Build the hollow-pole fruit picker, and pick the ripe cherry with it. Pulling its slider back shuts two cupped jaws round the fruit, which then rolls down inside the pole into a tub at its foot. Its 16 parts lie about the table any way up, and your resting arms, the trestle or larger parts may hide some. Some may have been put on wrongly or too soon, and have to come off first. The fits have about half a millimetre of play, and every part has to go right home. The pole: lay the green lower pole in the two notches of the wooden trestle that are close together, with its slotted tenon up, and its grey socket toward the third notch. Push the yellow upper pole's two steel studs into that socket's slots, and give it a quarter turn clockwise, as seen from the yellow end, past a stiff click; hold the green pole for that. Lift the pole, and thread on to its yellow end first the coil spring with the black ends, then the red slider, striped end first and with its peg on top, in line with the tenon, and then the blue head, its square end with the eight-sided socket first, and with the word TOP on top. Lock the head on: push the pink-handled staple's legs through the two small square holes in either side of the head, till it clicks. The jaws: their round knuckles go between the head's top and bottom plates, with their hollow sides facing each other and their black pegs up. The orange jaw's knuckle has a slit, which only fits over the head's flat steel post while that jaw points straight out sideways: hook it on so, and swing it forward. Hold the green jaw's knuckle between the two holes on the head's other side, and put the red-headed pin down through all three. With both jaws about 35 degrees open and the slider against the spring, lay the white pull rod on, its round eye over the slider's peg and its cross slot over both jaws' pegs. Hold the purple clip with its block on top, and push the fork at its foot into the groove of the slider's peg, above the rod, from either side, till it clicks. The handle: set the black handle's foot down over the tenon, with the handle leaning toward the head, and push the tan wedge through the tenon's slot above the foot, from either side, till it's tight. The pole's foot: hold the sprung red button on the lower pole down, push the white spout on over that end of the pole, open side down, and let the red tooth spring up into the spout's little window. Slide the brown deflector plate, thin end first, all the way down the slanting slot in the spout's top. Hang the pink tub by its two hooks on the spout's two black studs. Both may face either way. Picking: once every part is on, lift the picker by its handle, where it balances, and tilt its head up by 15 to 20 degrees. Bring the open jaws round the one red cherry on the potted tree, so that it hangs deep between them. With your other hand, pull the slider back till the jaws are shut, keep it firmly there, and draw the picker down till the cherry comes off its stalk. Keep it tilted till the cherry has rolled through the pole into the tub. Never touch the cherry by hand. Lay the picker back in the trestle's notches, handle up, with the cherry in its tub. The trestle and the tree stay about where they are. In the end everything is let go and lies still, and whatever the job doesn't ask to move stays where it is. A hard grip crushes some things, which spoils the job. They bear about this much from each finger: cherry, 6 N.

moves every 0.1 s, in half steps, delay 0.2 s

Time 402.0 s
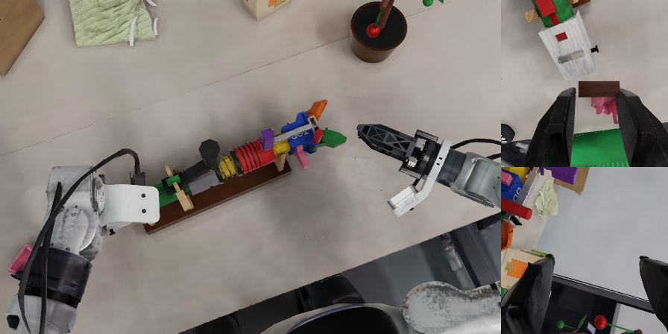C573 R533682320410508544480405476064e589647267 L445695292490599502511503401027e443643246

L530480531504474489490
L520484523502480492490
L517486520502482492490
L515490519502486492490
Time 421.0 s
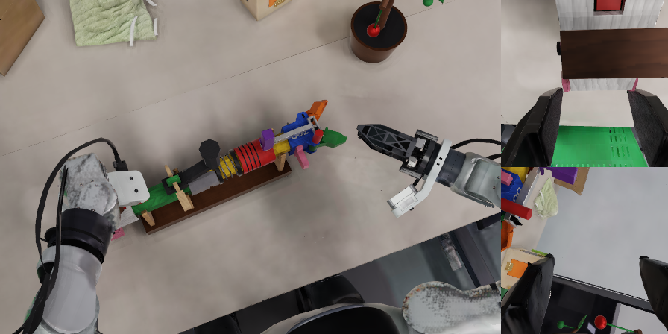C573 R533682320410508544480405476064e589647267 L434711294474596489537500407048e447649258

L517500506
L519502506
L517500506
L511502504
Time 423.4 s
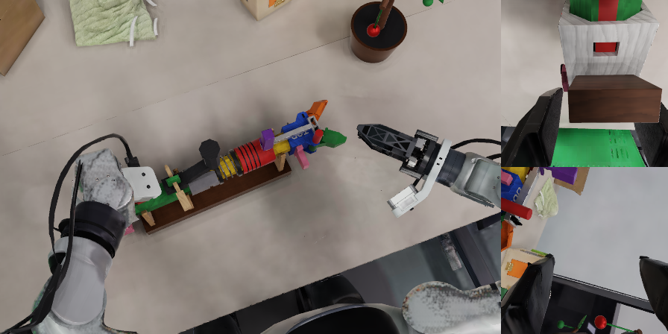C573 R533682320410508544480405476064e589647267 L438712296473596490537500407048e448649260

L500508500
L500504500
hold
hold
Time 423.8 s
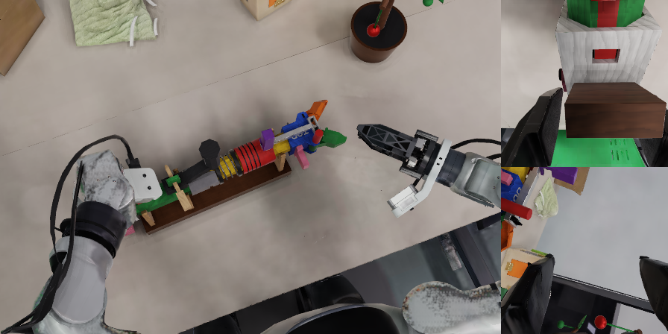C573 R533682320410508544480405476064e589647267 L438713296474596489537500407048e448650260

hold
L502502501500498500514
L502502501500498500513
L500500500500498500509
hold
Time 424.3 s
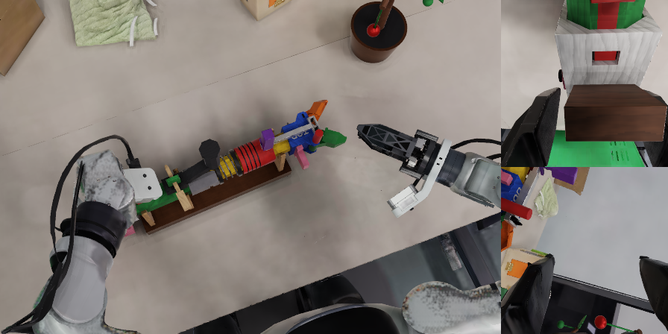C573 R533682320410508544480405476064e589647267 L438713296474596489537500407059e448650260

hold
hold
L508472502506500489500
L515442505509500480500
L532442512513502466500
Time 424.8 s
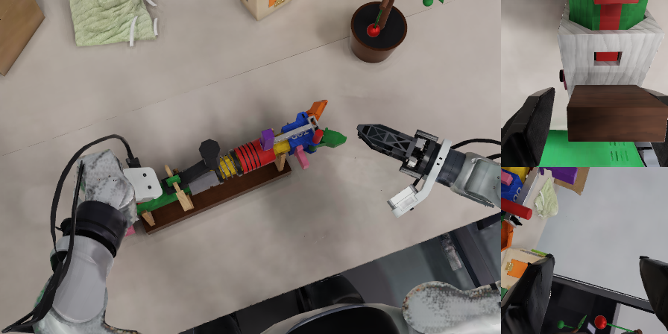C573 R533682320410508544480405476064e589647267 L438712296475596490538500408060e448649259

L543462516515504461500
L547478517518504457500
L548480520519504456500
L550482520519504456500
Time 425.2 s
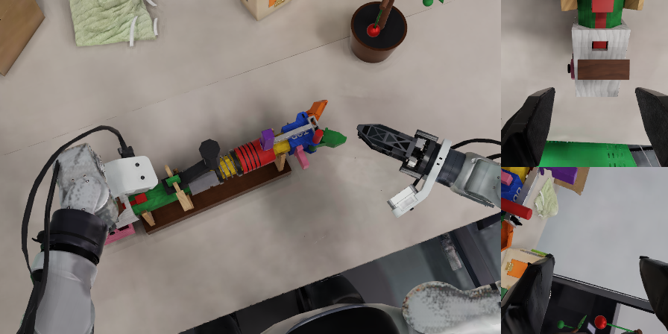C573 R533682320410508544480405476064e589647267 L443704298496600499539501408060e446647255

L548480522519502456500
L548480520521502456500
L550480520521502456500
L552478521521502454500
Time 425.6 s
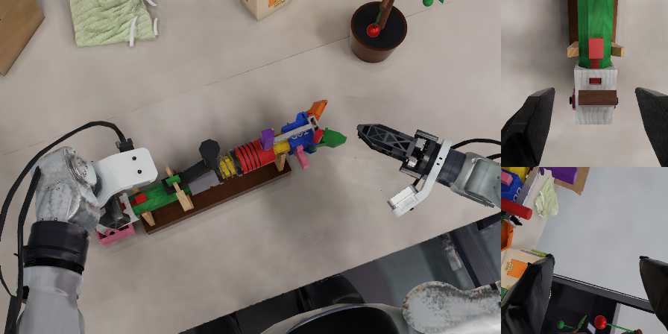C573 R533682320410508544480405476064e589647267 L450701301521597508539499408060e443649252

L551476523521502454500
L550476522521502454500
L550474522521502454500
L548472522523502455500
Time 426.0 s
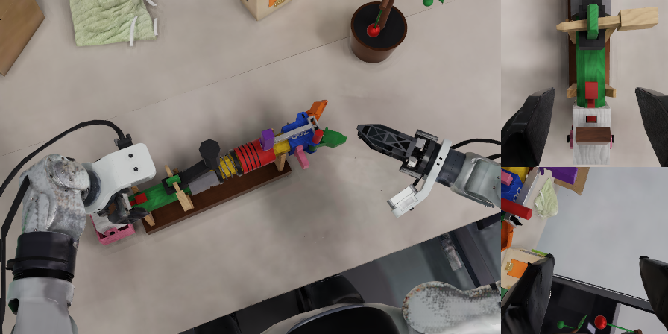C573 R533682320410508544480405476064e589647267 L458699303546587518538499408060e442652250

L548470522523500455500
L548470522523500455500
L548468522523500455500
L532474517516502470500
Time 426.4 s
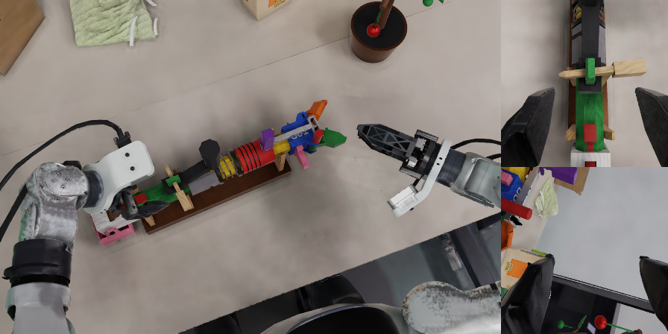C573 R533682320410508544480405476064e589647267 L465696306566570527539499408060e440656249

L530474516516502471500
L529476514516502471500
L530478512514500471500
L522480511512500481500
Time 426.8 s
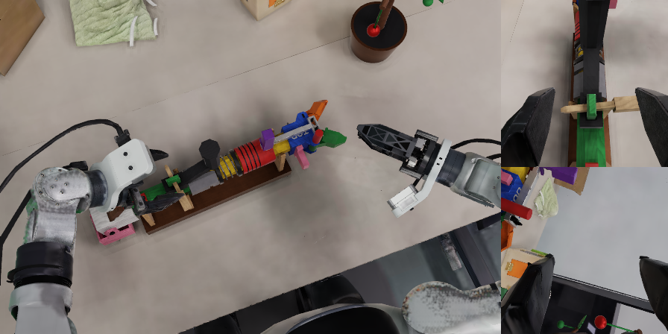C573 R533682320410508544480405476064e589647267 L470694308577555532539499408060e440659249

L520480511510500482500e500518500
L520482509510502482500
L520482509510502482500
L518480510512502483500
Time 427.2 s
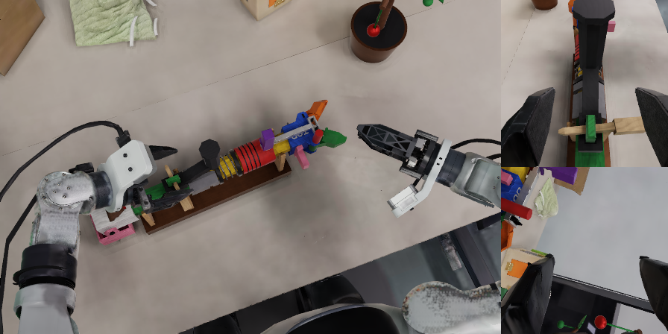C573 R533682320410508544480405476064e589647267 L473693310583544534539498408060e440662250

L520480509511500480500
L515482507509500484500
L510484503507500492500
L508488502504502495500
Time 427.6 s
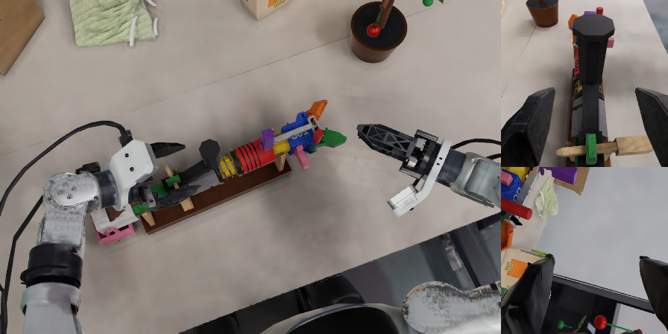C573 R533682320410508544480405476064e589647267 L475691311586536536539499408060e440665250

L506490502
L504490501
L504488499
L504490499
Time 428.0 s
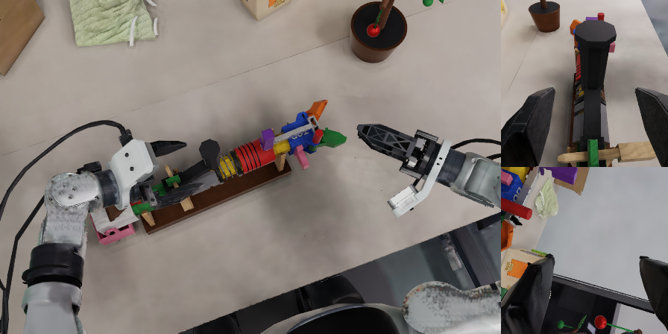C573 R533682320410508544480405476064e589647267 L475691311586535537539500408060e440665250

L502494501
hold
hold
hold
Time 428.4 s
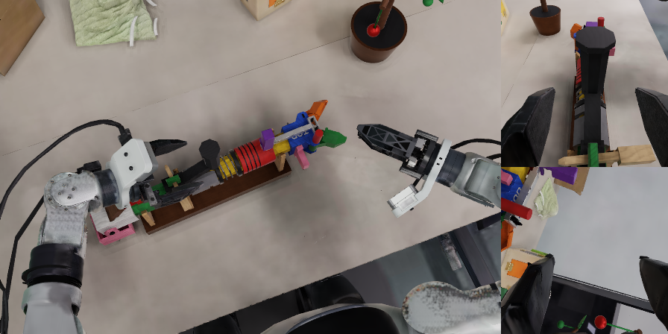C573 R533682320410508544480405476064e589647267 L476690311587533537539500408060e440665250

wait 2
L513504506
L523508512502500501500
L525510514
L520512511
L513510506
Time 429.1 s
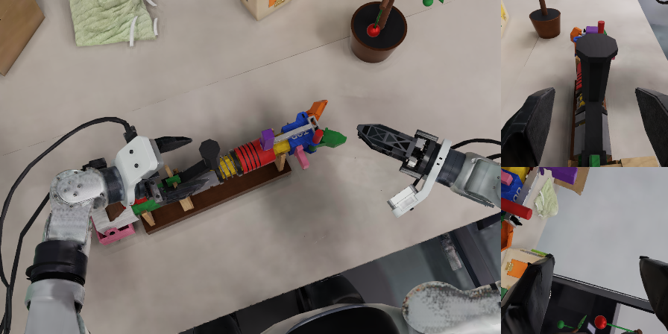C573 R533682320410508544480405476064e589647267 L479690313587532537539501408060e441666251

L511510506
L513510506
L515512505
L513512504
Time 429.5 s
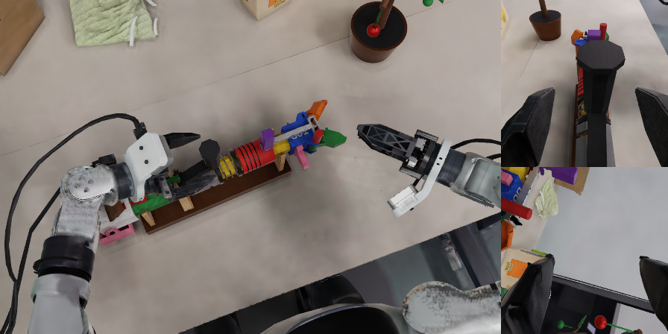C573 R533682320410508544480405476064e589647267 L481691314587532537539501408060e441666253

L510512503
L506510502
L502508501
L501508498
